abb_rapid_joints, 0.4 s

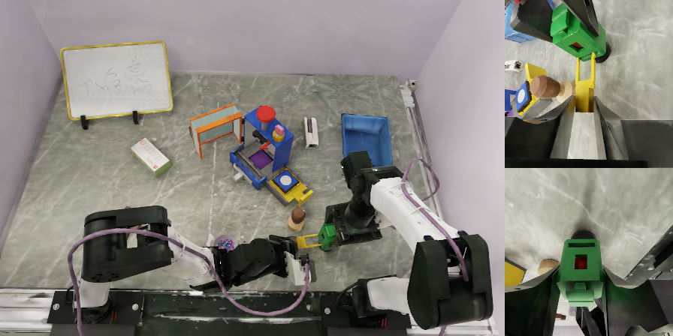R joints 9 74 43 -60 1 87, 171 -244 60, -2 -2 -100, -98 -21 2, 46. L joints -80 112 43 48 -14 33, 145 -146 51, 41 -84 -34, -80 -16 -57, 24. Camera -175 -14 938, 52 -3 -86, 1 -100 4
T_ROB_R: MoveAbsJ [8.9,74.3,42.6,-60.4,0.9,87.1], vmax, fine, tool0;
T_ROB_R: g_MoveTo 46.1;
T_ROB_L: MoveAbsJ [-80.0,112.3,43.1,47.8,-14.5,32.9], vmax, fine, tool0;
T_ROB_L: g_MoveTo 23.7;

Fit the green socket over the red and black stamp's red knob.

T_ROB_R: g_MoveTo 33.0;
T_ROB_L: MoveAbsJ [-80.2,114.5,45.1,47.1,-15.0,32.6], vmax, fine, tool0;
T_ROB_L: g_MoveTo 8.3;
